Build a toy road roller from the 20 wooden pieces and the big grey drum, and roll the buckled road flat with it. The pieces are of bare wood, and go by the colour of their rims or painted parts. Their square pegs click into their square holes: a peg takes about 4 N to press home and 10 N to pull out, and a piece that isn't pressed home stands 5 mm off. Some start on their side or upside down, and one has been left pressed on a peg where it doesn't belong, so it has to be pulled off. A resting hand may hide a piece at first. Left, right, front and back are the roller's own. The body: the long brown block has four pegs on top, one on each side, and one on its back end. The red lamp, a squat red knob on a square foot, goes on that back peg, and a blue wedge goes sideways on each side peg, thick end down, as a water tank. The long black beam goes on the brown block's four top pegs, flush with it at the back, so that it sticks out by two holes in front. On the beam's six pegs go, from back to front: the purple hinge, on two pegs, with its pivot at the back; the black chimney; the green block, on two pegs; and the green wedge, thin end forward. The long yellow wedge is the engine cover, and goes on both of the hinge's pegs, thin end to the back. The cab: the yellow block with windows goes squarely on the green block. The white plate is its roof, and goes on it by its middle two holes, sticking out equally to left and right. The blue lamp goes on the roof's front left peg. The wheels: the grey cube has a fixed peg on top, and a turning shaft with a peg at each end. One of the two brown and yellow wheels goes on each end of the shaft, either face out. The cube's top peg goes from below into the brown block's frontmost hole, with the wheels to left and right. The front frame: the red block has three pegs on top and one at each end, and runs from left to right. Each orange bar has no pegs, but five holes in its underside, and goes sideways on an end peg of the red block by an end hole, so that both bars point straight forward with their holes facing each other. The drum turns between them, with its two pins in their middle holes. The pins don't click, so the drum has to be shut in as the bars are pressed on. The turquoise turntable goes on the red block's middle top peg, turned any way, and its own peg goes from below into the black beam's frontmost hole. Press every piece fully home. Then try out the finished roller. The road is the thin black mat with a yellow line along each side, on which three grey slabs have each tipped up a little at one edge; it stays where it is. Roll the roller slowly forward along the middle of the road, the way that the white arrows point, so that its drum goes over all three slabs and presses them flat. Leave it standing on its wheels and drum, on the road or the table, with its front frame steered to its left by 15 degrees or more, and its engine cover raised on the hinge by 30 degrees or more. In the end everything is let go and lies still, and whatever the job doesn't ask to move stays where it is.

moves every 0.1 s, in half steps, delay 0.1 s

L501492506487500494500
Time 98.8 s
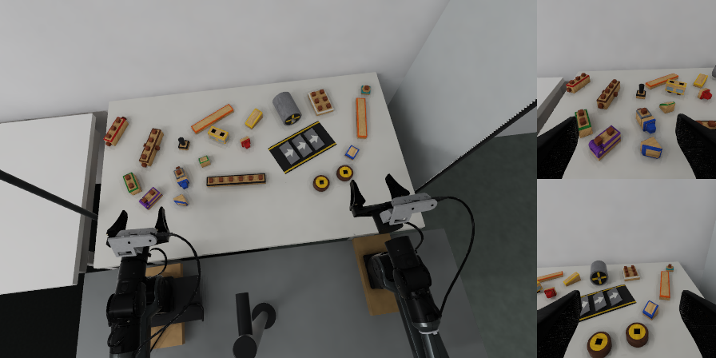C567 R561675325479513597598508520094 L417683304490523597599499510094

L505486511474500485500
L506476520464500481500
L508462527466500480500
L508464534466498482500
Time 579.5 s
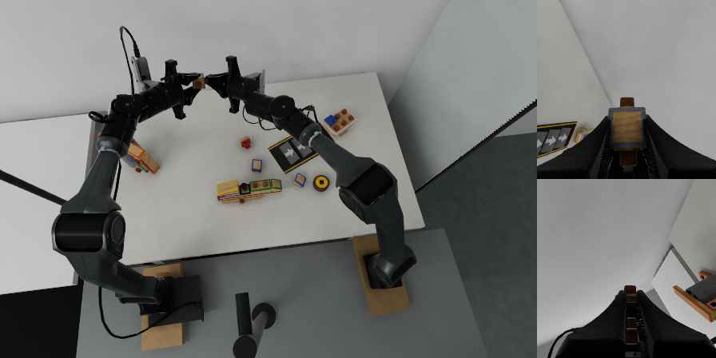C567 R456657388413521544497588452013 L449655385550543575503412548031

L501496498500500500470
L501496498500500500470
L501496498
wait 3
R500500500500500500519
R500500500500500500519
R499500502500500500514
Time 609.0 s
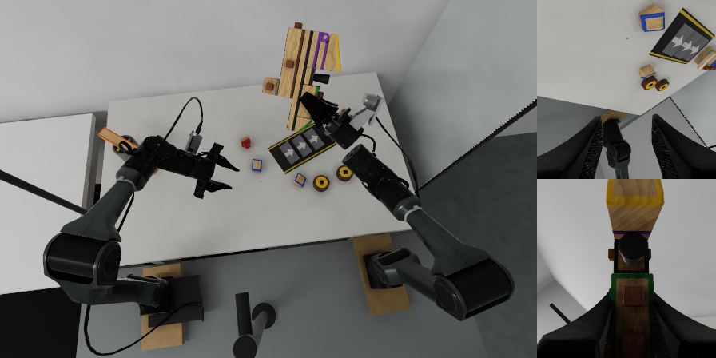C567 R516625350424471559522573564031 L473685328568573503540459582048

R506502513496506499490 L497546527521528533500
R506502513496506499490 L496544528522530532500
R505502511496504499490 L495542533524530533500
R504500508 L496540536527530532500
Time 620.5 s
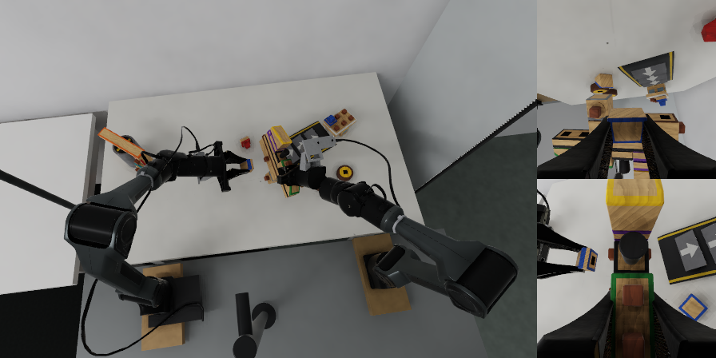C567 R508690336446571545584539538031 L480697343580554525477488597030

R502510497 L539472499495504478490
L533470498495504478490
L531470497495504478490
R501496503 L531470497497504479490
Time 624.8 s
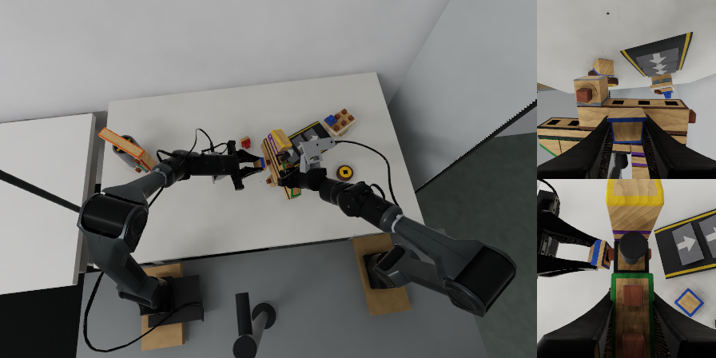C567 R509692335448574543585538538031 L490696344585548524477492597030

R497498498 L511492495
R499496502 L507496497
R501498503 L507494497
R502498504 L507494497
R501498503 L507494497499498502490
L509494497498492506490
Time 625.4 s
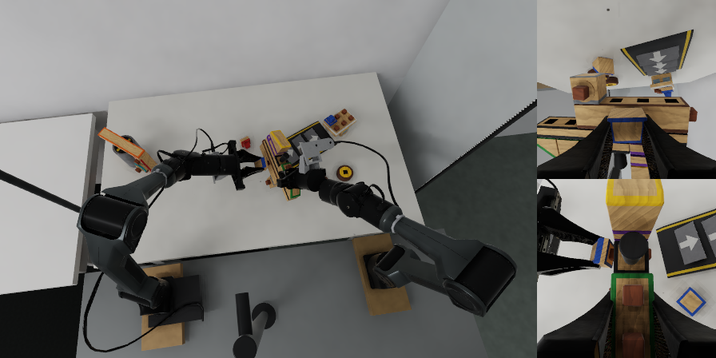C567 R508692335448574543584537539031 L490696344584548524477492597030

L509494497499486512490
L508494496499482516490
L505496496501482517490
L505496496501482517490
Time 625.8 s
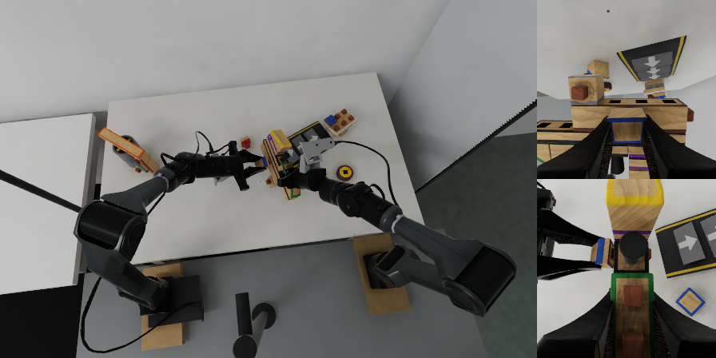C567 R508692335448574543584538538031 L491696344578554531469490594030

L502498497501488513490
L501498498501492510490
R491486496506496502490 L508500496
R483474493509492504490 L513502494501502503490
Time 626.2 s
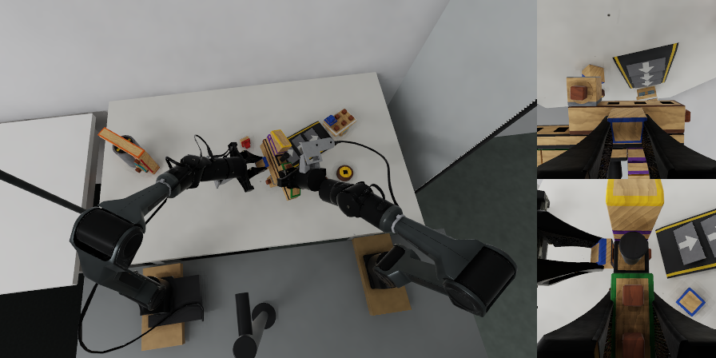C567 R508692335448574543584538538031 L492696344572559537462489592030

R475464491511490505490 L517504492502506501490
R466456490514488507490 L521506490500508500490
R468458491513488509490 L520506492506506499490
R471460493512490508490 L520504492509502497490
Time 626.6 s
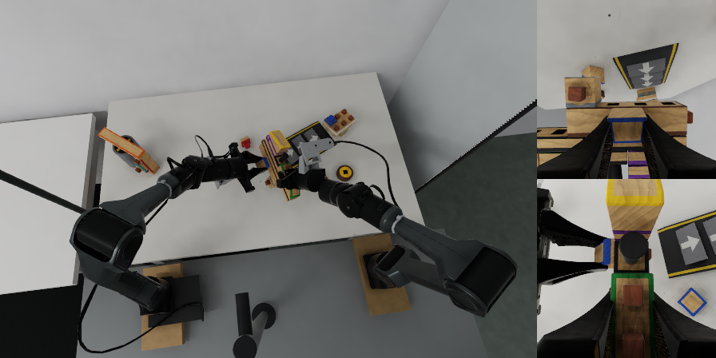C567 R508692334447573543584537540031 L492696344571559538462488592030

R471460493513490506490 L516504494502508494490
R471458493512490508490 L513502494494512494490
R471458493511492509490 L516502494490514501490
R471460493512490508490 L518502490489514509490
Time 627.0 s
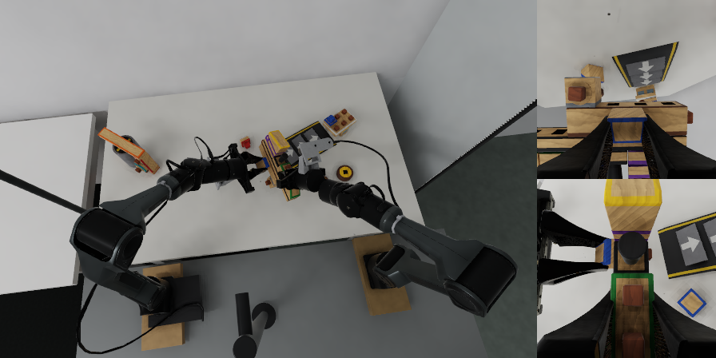C567 R508692334447573543584537540031 L492696344573558537462488592030

R472460491513490506490 L520504492495506511490
R474460492514488504490 L520506492501500513490
R472462491516488505490 L518506490503496502490
R472460491516486505490 L516506494504494493490
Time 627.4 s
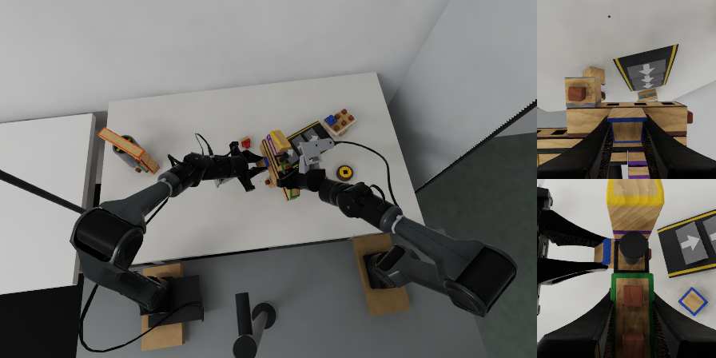C567 R508692335447573543584538539031 L492695344570561537462488592030

R479470496511492505490 L511504498503498492490
R487478498508496503490 L506502502
R490482501505498503490 L505500503
R490484501 L503500502
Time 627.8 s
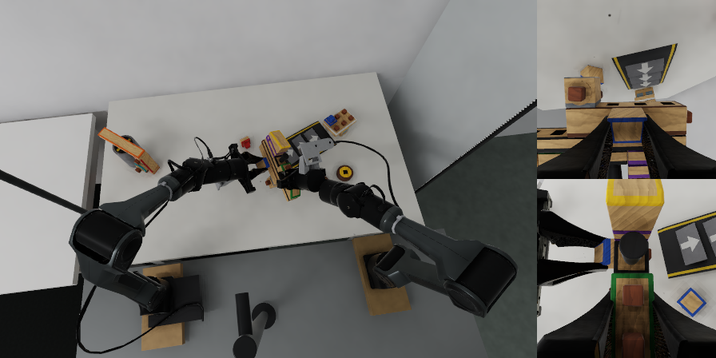C567 R508692334447573543584536541031 L492696344571559539460487591030

R494488501502500504490 L502500504
R496492502501502503490 L499500504499502502490
R499498504 L498498506
R504502505497504501490 L496498507
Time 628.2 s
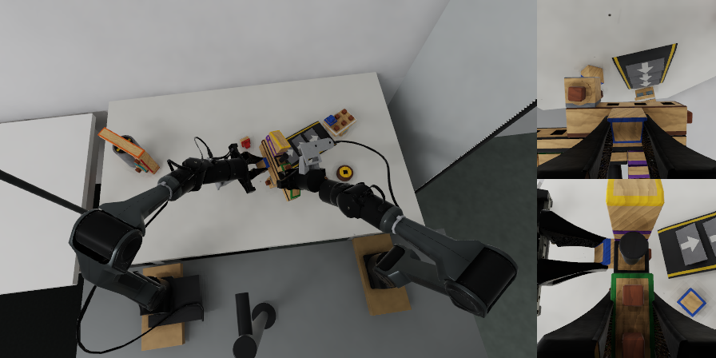C567 R508692334447573543584537541031 L492696344571559539460487591030

R507506507 L494498508
R509508508496506499490 L493498510502502501490
R508508506496506499490 L494498508
R508508506496506499490 L494500508
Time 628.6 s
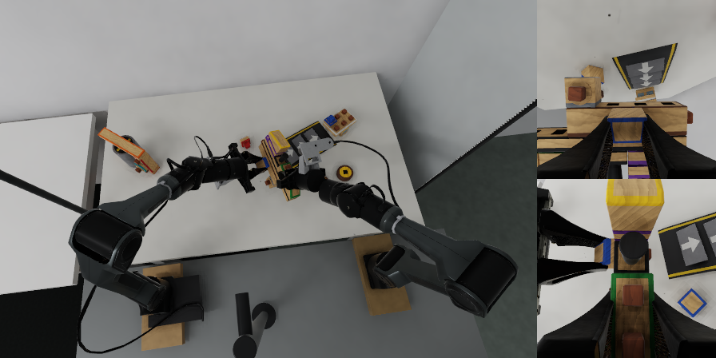C567 R508691334447573543584537541031 L492695344571559539461487591030

R508508506496506499490 L494500508
R508510506496506499490 L494500508
R508510506496506499490 L494502508
R509510504496504499490 L496502507
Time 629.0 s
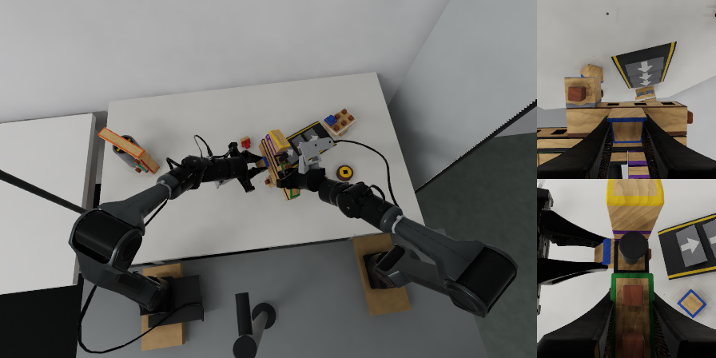C567 R508691335447573543584537540031 L492695344571559538462487591030

R508510503 L495502504
R506510502 L495502504
R506508502 L495502504
R504508501 L495502504
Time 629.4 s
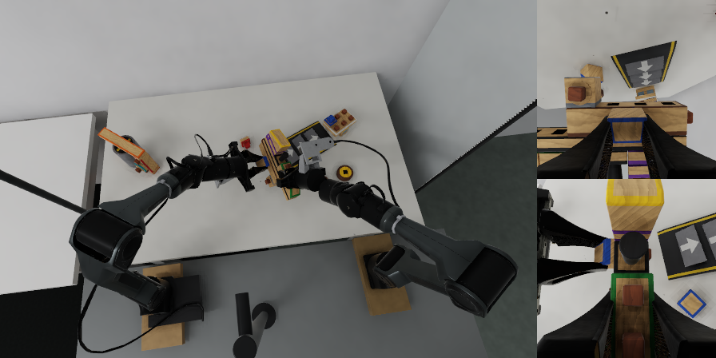C567 R508691335447573543584537540031 L492695344571559538462487592030

R504508501 L495502504
R504508501 L495502504
R504506501 L496502502
R504506501 L496500502
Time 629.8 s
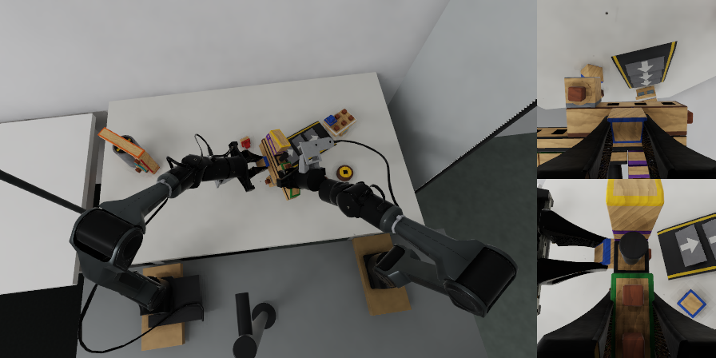C567 R508691335447573543584537540031 L492695345571559538462487592030

R504506501 L496500502
R503506499 L496500502
R503504499 L496500502
R503504499 L496500502
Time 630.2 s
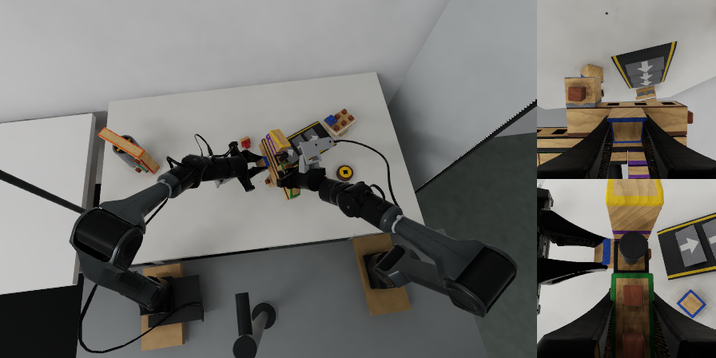C567 R508691335447573543584537540031 L492695344571559538462487592030

R503504499
R503504499
R503504499
R503504499
R503504499
R503504499
hold
R500502500 L500502500
R498500499500500500490
R498498499
R498496499502498501490
R498498499
hold
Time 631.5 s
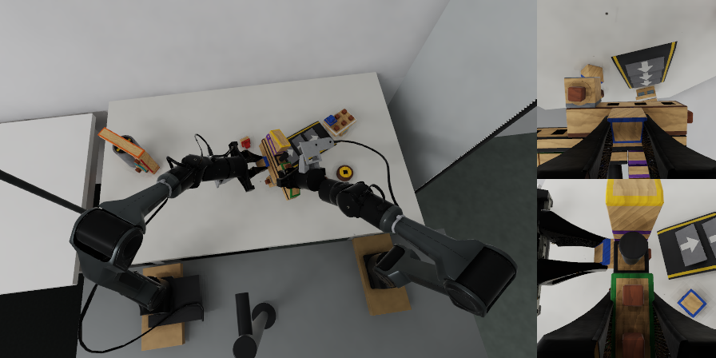C567 R508691335447573543584538539031 L492695344571559538462487592030

L499502502500500500519
L499502502500500500519
L500502500500500500516
R491488496506496502490
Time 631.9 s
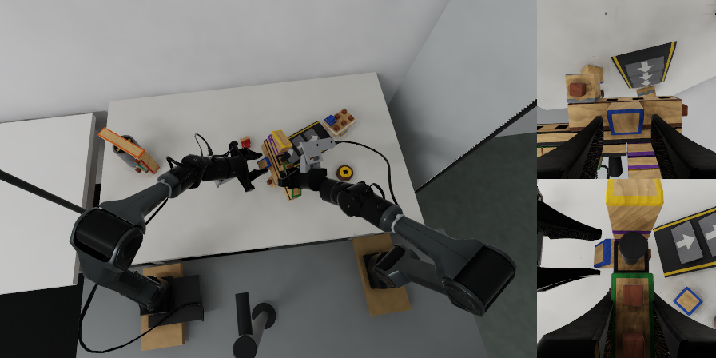C567 R509693335448574543585537538031 L492695344571559538463487592048

R487482498506496502490
R488482499506496502490
R490482501505498503490
R492484502505498503490 L479486491
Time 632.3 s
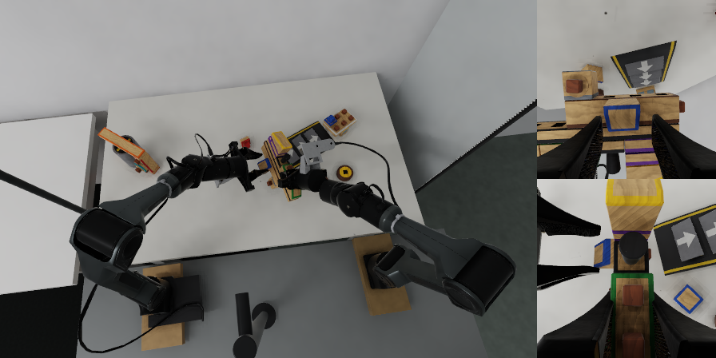C567 R509694335448575542585537538031 L492695345572559538462487592048

R493488503 L460468481
R496488502 L445456471
R498490503 L441456466
R511474524506508506490 L468478469503508507500
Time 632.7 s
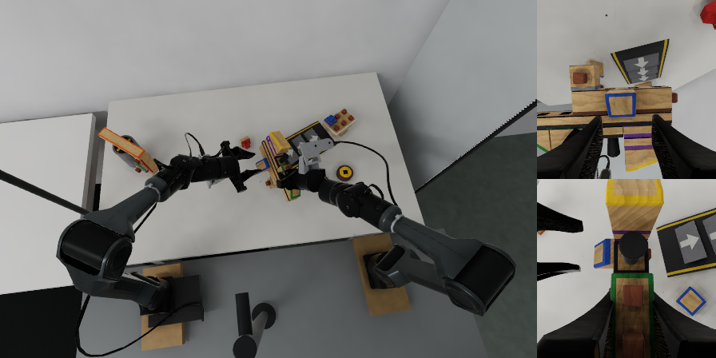C567 R508692335448574542584537540031 L485688341572558538462486592048

R524458544509516508490 L493496478509516511500
R532450557511520509490 L512508486513522513500
R541444561512522510490 L517510489516524515500
R546444561513522509490 L520508492519526515500
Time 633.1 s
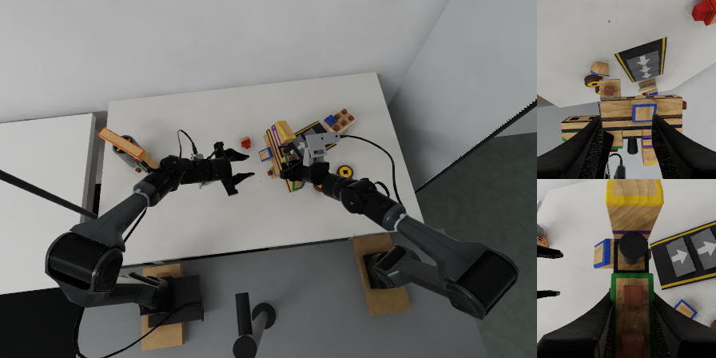C567 R511687341448570549585539535031 L483687338572559536470481593048

R546444557512520508490 L518510495519524515500
R547442555512522508490 L519512496519524515500
R550442552513522509490 L519514496518526517500
R550448547512520508490 L518514498518524517500
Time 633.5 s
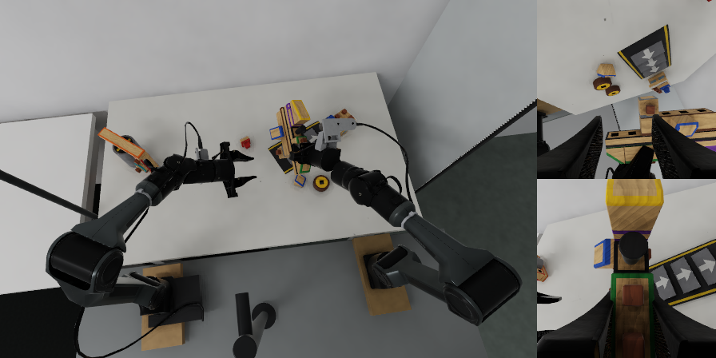C567 R518677350451563560587541528031 L486686337573561532484469594048

R554448545512520508490 L518514498518524517500
R557442545513520506490 L518516498519524515500
R556442542512520508490 L517516499519524515500
R558440539512522508490 L516516501519524515500
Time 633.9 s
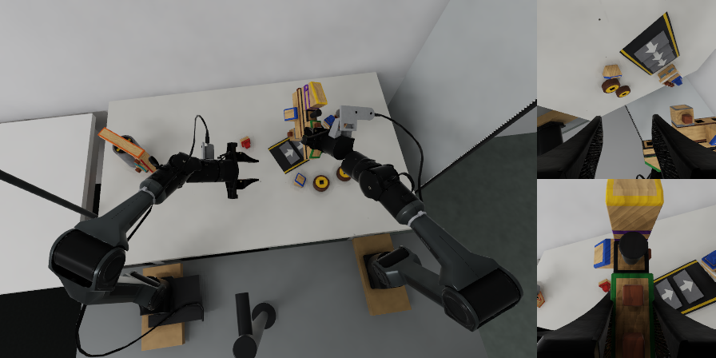C567 R526669357456557569588542521031 L488687335573563528500459591048

R563442535512522508490 L516514501521524516500
R563444532512520508490 L514514500521524516500
R564442530514520504490 L514514500521524516500
R565440529514520504490 L516516501521524516500
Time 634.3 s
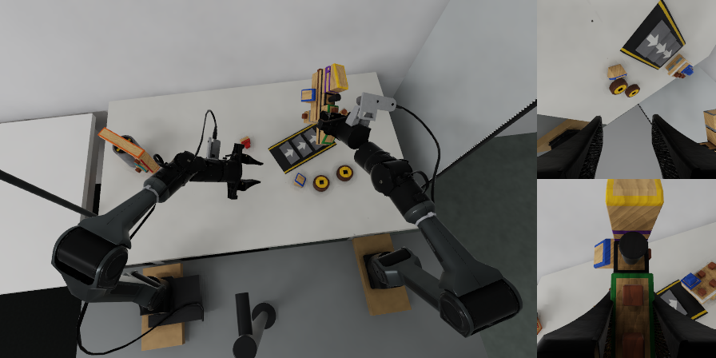C567 R535660363462551577589544514031 L490688334572565525515451586048

R563440525513520506490 L515514503520524513500
R568440521514520504490 L515514503522524514500
R569438519514522504490 L515514503522524514500
R568440516514520504490 L514514504522522514500
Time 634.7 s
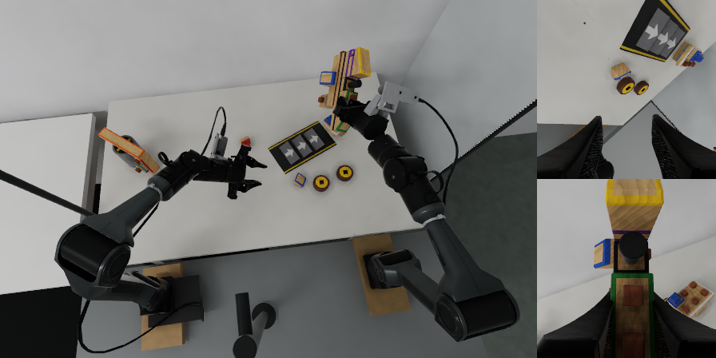C567 R545651367470544584589546508031 L492689333571567521530444577048

R547460512511514502490 L517514507525526517500
R524478507507508500490 L520514506529530517500
R509490504 L522514507531534518505
R507492504 L522516507531536518505
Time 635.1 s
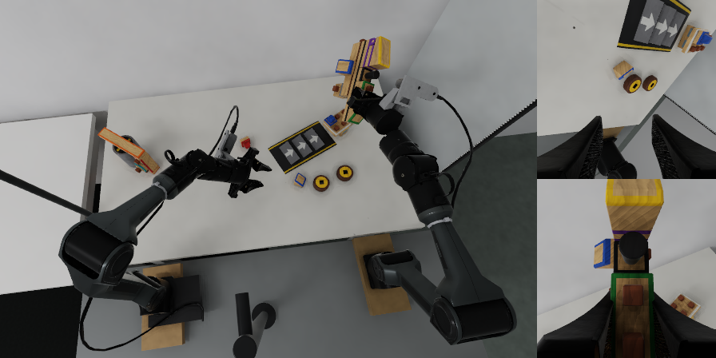C567 R552646369475540588588547503031 L495690332569570518548437562050

R505492503 L523516508533536519505
R505492503 L525516509534536518500
R505492503 L526516512534536518500
R503494502 L526514515534536518500
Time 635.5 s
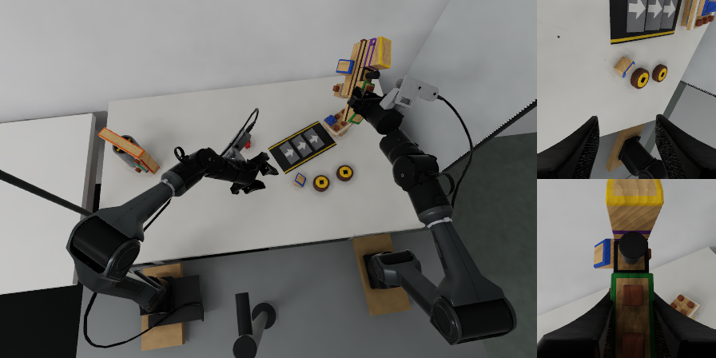C567 R552646369475540588588547503031 L498691331567573513563435543055

R503494502 L527514518535536516506
R502494504 L528514516535536516506
R501496503 L529514517536536514505
R502496501 L533514519536536514500
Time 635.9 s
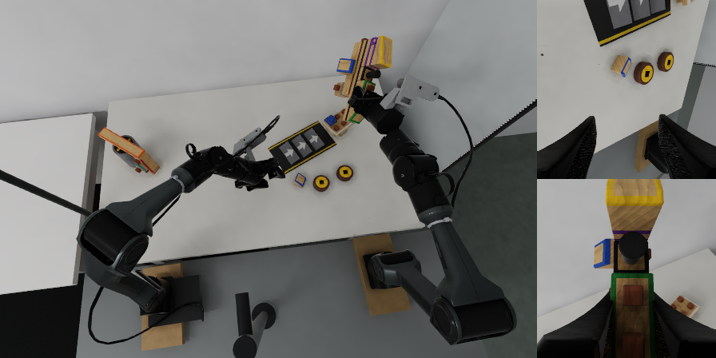C567 R552645369476539589588547503031 L502694331563577510576436515061

L533514522536536514500
L535512523536536514500
L535512523537536513506
L537512524537536513506
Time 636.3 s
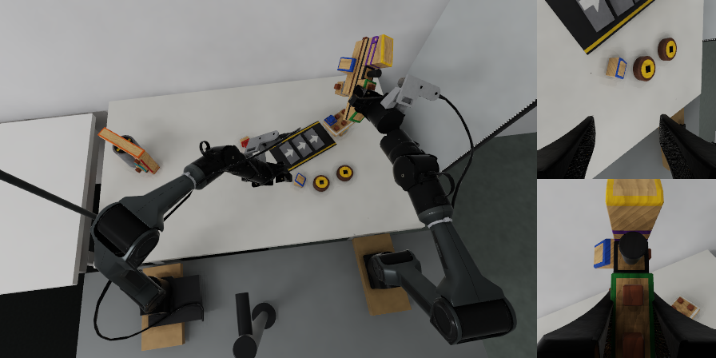C567 R552645369476539589588547503031 L506696331560580508580441492064

L538510525538534511505
L538510525537532510500
L538508525535530509500
L539506528536530507500
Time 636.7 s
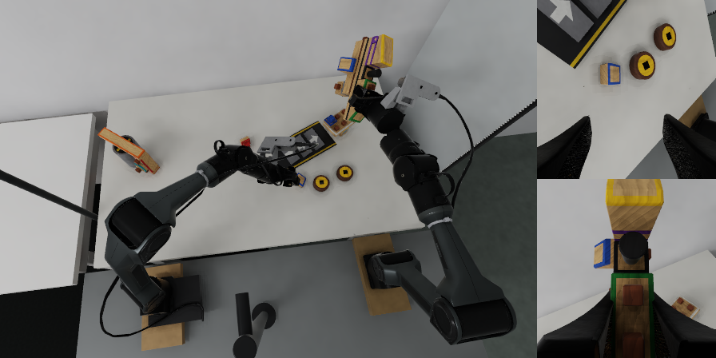C567 R552645369476539589588546503031 L511699332556583506580449468069

L539504528534530506500
L540502526534528506500
L542502528534528506500
L543500526536528504500
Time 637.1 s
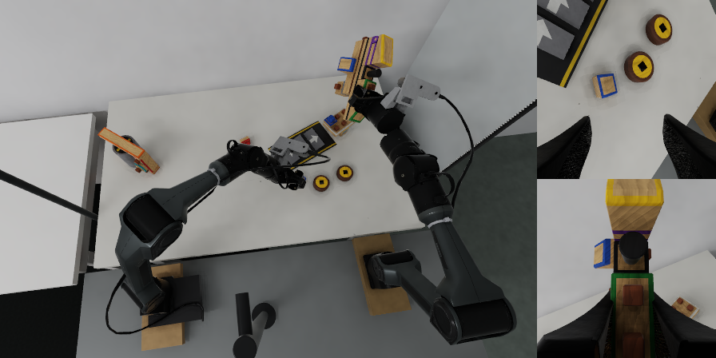C567 R552645369476539589589546504031 L515703334553585506575457449069

L544500524537530505500
L544498524538530504500
L546496525537530503500
L545494527537530503500
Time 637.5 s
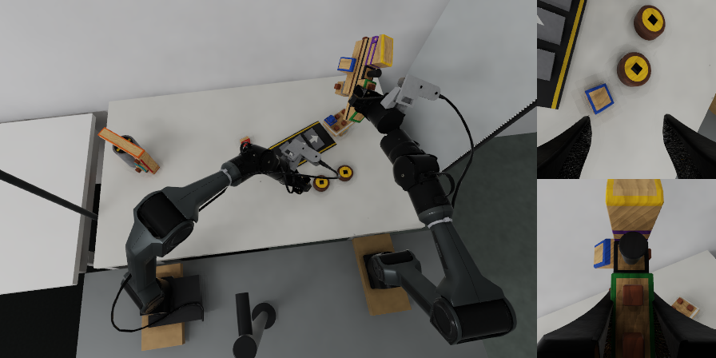C567 R552645369476539589589546504031 L520706334549587507566468432069

L546492528538530501500
L546492525538530501500
L547492524538528501500
L545488523536526500500
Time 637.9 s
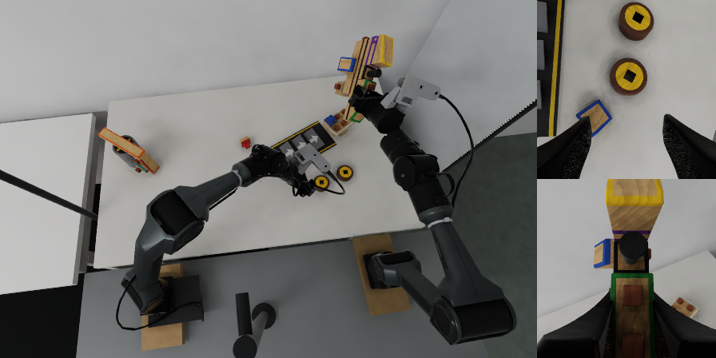C567 R552645369476539589589546504031 L525710335546588508552480417069

L542484523533520498500
L538478525529518495500
L537476524528516494500
L537476524528516494500
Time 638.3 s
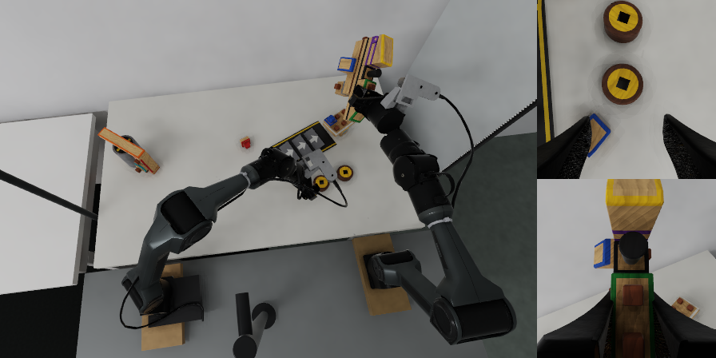C567 R552645369476539589589546504031 L528712335544589509543488411069

L536478521528514494500
L534476520528514494500
L529472522524510492500
L528468523521504490500
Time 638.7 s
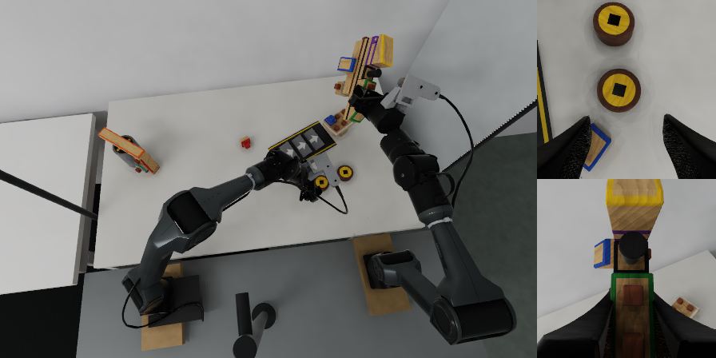C567 R552645369476539589589546504031 L530714335543590510536493407069

L525466524519502489500
L525464524519500489500
L525464524518500488500
L525464524518500488500
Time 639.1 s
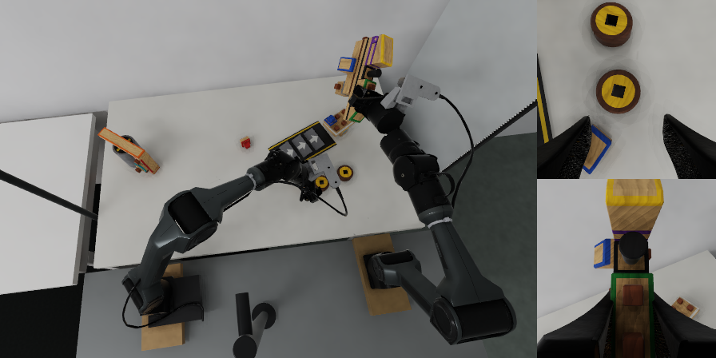C567 R552645369476539589589546504031 L530714335543590510535495406069

L522468522515500488500
L515474517513500492500
L509480511509500494500
L504484508505500496500
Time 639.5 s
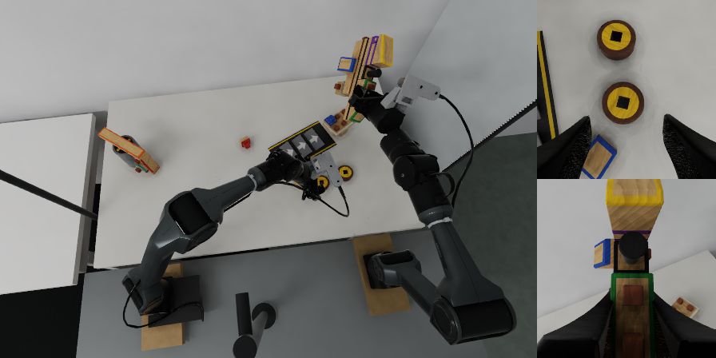C567 R552645369476539589589546504031 L533711337546587516534499406069

L502488504
L501494503
hold
hold
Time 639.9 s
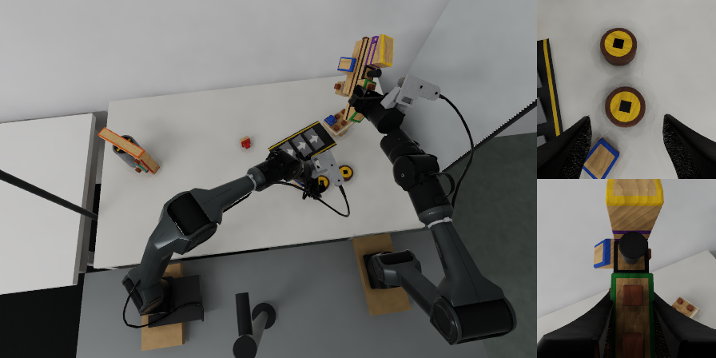C567 R552645369476539589589546504031 L533710338547587516534499406069

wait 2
L507520504
L513534509
L515542510500498500500
L514550504
L512548501
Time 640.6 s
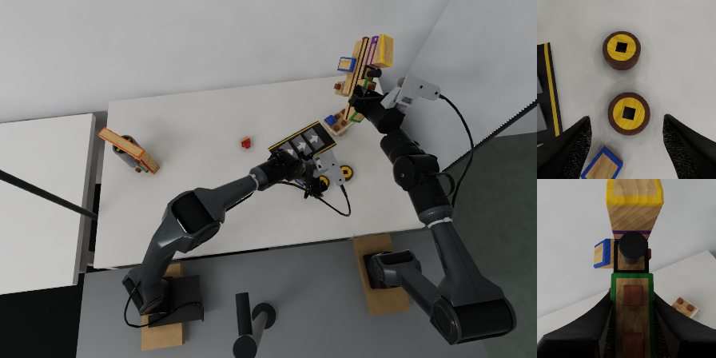C567 R552645369476539589589546504031 L535714339547586518534501406069

L513542499
L513534499
L509528497
L508526498
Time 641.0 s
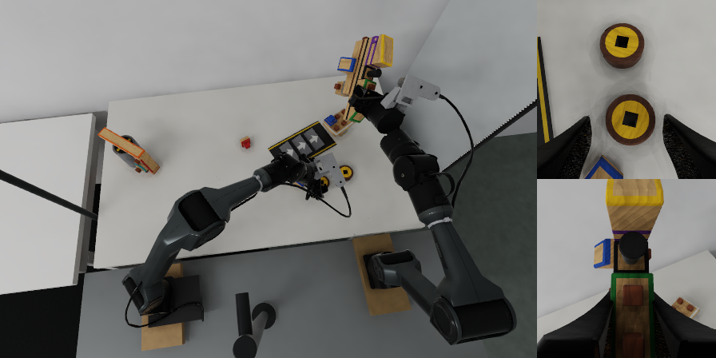C567 R552645369476539589589546504031 L536718340547586518534501406069

L508526498
L509528497
L508524496
L506518494
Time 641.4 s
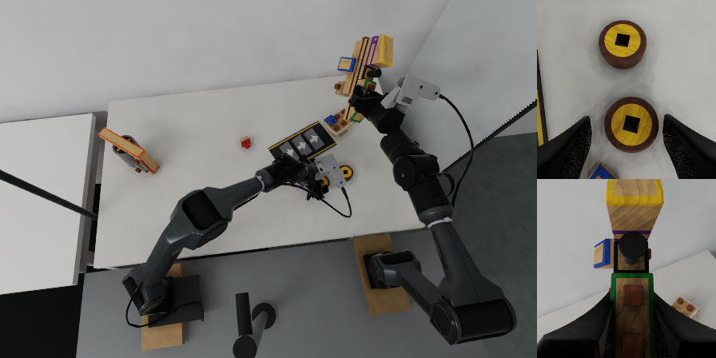C567 R552645369476539589589546504031 L537720340547586518535501406069

L505516496
L505514496
L503512495
L503512495
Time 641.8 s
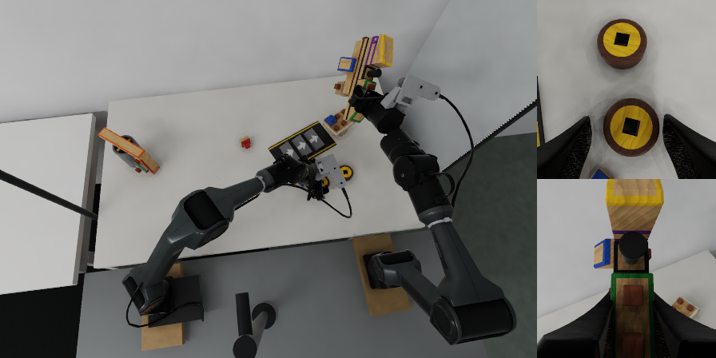C567 R552645369476539589589546504031 L537721340547586518535501406069

L503512495
L503512495497500501460
L502510494498500499460
L501506496500500500460
